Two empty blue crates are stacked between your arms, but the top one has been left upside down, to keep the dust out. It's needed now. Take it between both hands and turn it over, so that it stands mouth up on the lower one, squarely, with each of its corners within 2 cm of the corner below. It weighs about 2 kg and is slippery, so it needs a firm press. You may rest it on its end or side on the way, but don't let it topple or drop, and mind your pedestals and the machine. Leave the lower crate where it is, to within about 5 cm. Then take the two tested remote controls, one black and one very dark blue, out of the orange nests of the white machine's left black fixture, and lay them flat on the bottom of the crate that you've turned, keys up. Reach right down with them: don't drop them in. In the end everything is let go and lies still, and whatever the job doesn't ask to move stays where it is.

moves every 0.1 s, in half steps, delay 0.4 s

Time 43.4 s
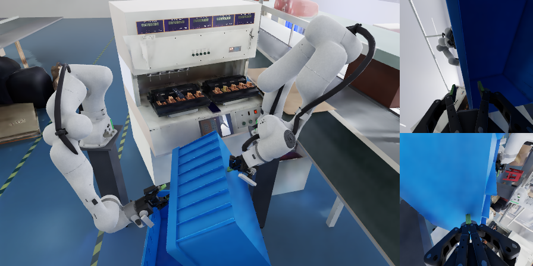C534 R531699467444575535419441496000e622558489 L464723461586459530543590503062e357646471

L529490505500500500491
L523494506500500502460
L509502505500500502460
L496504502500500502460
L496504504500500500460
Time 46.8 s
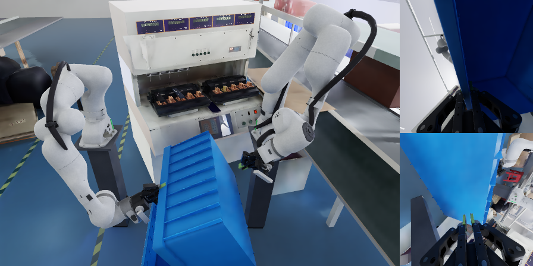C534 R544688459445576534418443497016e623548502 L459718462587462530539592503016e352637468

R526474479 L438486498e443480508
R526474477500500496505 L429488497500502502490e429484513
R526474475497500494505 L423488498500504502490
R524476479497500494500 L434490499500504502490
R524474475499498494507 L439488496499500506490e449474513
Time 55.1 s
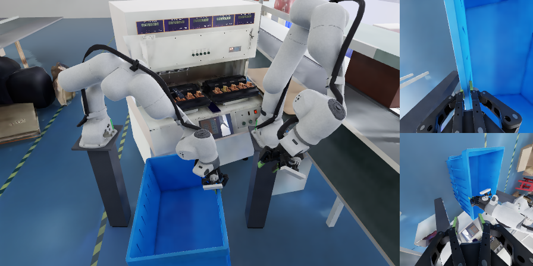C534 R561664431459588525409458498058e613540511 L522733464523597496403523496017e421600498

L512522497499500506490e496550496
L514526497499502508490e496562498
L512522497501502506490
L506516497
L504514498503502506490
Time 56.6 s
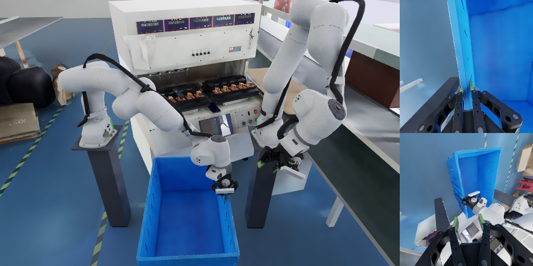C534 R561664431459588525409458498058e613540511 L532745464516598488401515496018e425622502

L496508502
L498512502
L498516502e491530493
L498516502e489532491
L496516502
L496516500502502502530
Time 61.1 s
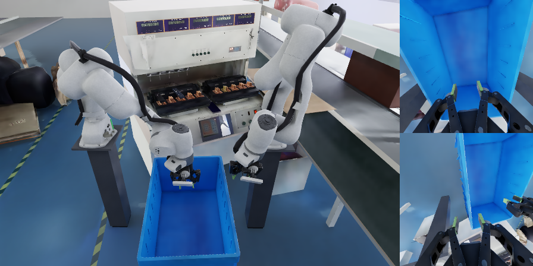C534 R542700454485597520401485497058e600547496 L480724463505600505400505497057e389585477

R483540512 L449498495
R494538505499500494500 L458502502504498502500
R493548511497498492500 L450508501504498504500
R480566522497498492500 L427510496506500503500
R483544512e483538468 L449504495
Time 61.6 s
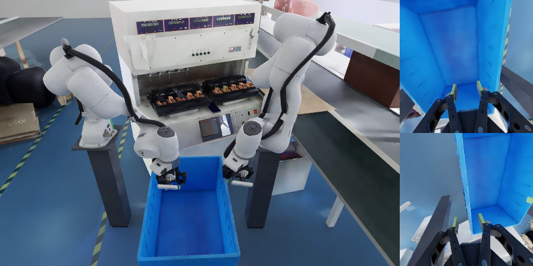C534 R537712459490598519400491496058e592553488 L464724462502599510400503497057e379581474

R496540500499500494500e497538468 L458510500504498502500
R500550502499500494500 L456518501504498504500
R488568515499500494500 L435528497504500504500
R483546510 L457518496
R496540498e492538477 L470526499502498500500
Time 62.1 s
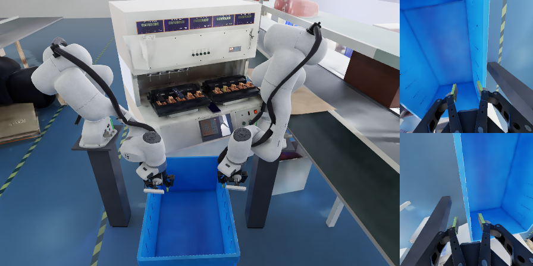C534 R533722463494598518400495496058e584559482 L451727461501599514400501497057e371580473

R506544495e509544469 L476536501e489528487
R502556504502500498500 L470544497
R496546502 L477536496502500500500
R496526498 L486520497
R500524498498500498495e510528485 L498518498
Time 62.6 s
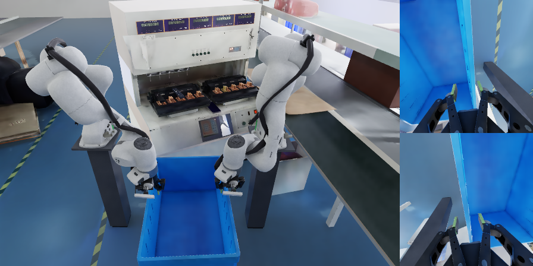C534 R532734465498598517400499495058e579569476 L439733461498598518400498496057e366581471

R504526500500500498495e524532479 L500520500
R504526498 L504520500e493524491
R502520498 L504516498e489524491
R498514500 L502510498
R500516500500500498492e523524486 L502510498500498500487
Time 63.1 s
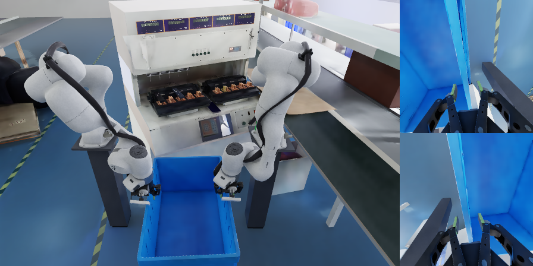C534 R532742465499598517400499496054e578577471 L434741461497598519400498496057e364587469

R502520500500500500492e534530482 L504512500498498500487
R504520498500498500494 L502514500498500500489
R506512497 L502508498e491514495
R498504502e500506498 Le488510497
hold
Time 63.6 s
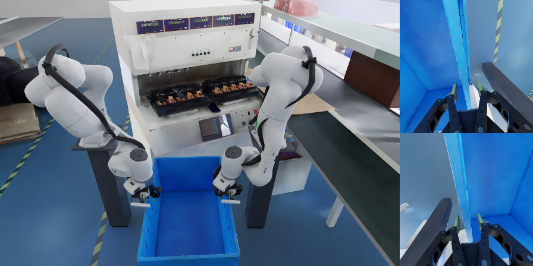C534 R532746465499598518400500496047e581582468 L434744461497598519400498496050e363591468

R504504500
R504506500 L504498502
R500506502
hold
hold
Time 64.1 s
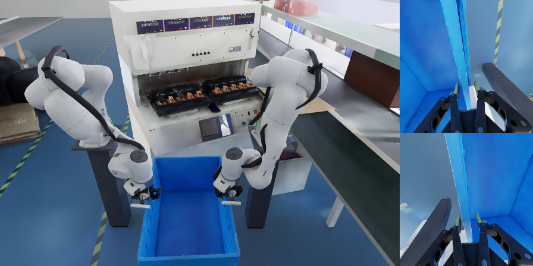C534 R532747465499598518400500495044e585585466 L434746461497598519400498496044e363593467

hold
hold
hold
R500500498500502500460 L504510498500498496460
R500500498500502500460 L508520495497498494460
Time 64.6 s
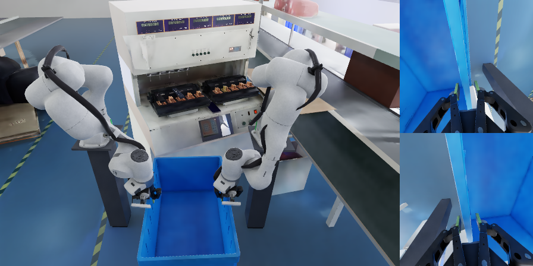C534 R532748465499598518400500495044e585586466 L434746461497598518400498496044e363594467

R500496498500500500460 L508514495498500496460
R498490500500500500468e540506494 L506500497498500498468
R498482500500500500478e552504495 L506482495500500500477e490492501
R498476496498500502485 L504476498500500500485e484488502
R493472495498500504485 L498470498500500500485
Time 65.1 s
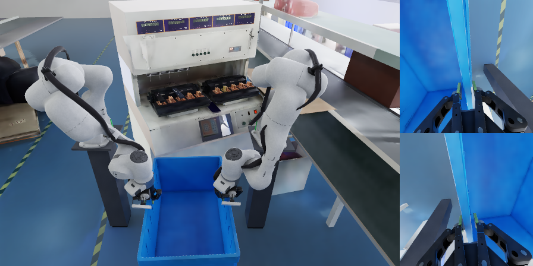C534 R532748465499598518400500496027e586586466 L435748461499598518400500495028e362595467

R488470499498502500485e521484506 L494470499498500498485
R480474500e524494501 L484476502
R478478498 L482480502500502500490
R474488497 L478488502
R467494495500502502490 L472492503
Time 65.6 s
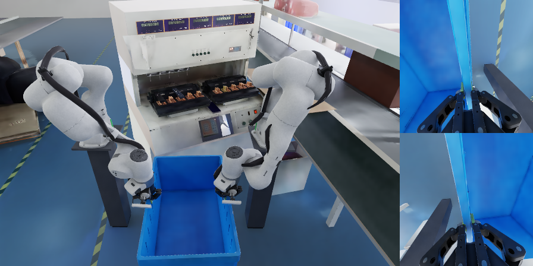C534 R532745464499599517400500496016e592586465 L435745460499598518400500495015e360595467

R469500495e501516494 L474498503500502500490
R475502495500502500490e507520493 L480502502
R487504495 L492506501
R494506497 L498506498e490510497
R498508496 L502508498e490514497
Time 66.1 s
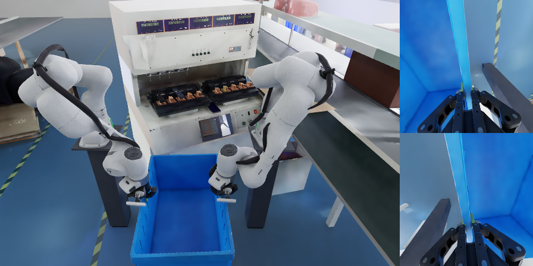C534 R526743464499599517400500497016e594587465 L429743461499598518400500497015e357592467

R498508496 L502508498
R498508498e514516497 L502506498
R500506498e518516496 L502504500
R500502498 L502504500
L500500500
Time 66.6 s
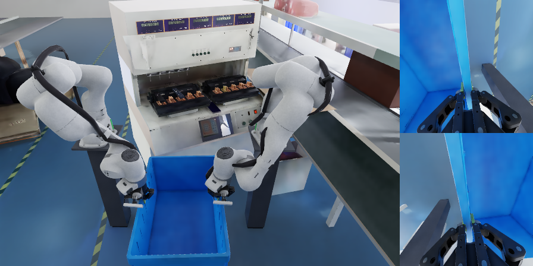C534 R523746464500598518400500497016e594592464 L427747462500598518400500497015e354594467

hold
hold
hold
hold
hold
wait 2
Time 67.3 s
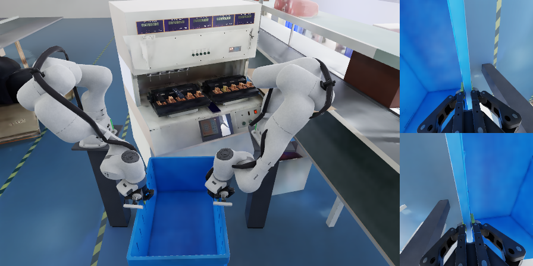C534 R523748464499599517400500497016e595594463 L426748462499598518400500497015e354595466

R500500500500500500540 L500500500500500500540
R500500500500500500540 L500500500500500500540
R500500500500500500540 L500500500500500500540
R498500500500500500531 L498500500500500502532
R498500500500500500523 L500500500500500502524
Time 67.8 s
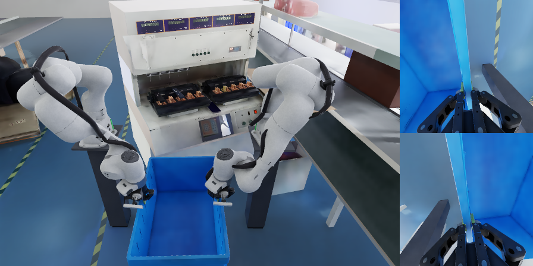C534 R523748464499599517400500497016e595594463 L426748462500598518400500497015e354595466

R500500500500500500514 L500500500500500500516
R500500500500500500505 L500500498500500500507
hold
hold
hold
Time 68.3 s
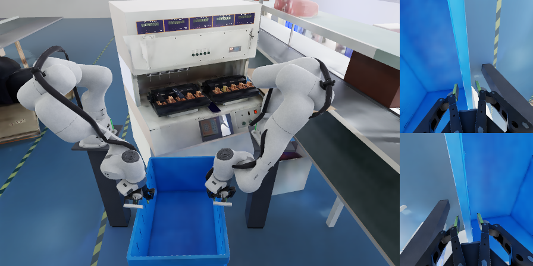C534 R523748464499599517400500497055e595594463 L426748462499598518400500497054e355595467

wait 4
R500492500 L500492500
R500484500 L500484500
R502448500 L500448502
R502420502 L498420502
R505392506 L495392507
R505388514 L495386513
R505390526 L497386528504500500500
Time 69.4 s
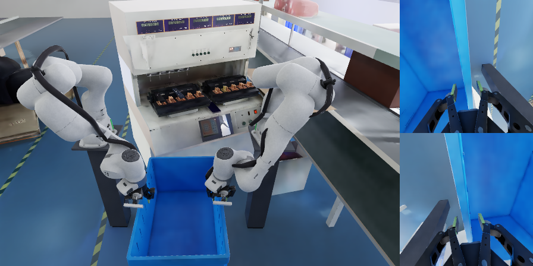C534 R523745464499599517400499497058e596591464 L427745461499598517400500497058e354592468

R505392532502498500500 L498388534
R505396546e536424557 L497394547504498502500
R506398554504498500500 L498398555504498502500
R505404564 L499404568506498501500
R505408568 L498408573506498499500
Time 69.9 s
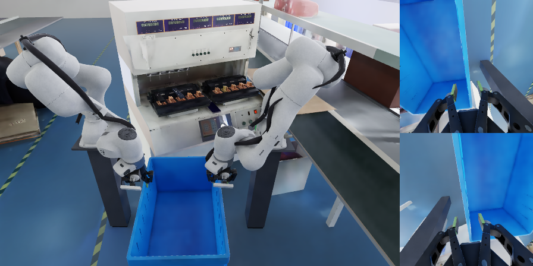C534 R523719466499599517400499497058e602571473 L427718464500598518400500497057e348572476

R504414576504498500500 L498416581506498499500
R503418582 L501420582506498499500
R503426584504498500500 L499426589506496501500
R503430590504498500500 L499430591506496501500
R500444580 L500448580
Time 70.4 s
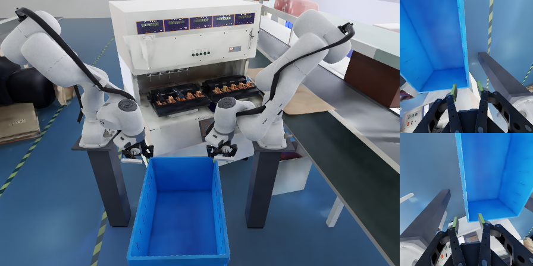C534 R522694481499598519400499495058e611554489 L428693480499597523400500495058e341555491

R501456564502496500500e543504524 L503460568504500500500
R500466558e532504517 L500468562504498500500
R498476542 L500476540
R498476542502498500500 L500478542502500502500
R499474550 L502476554504498502500
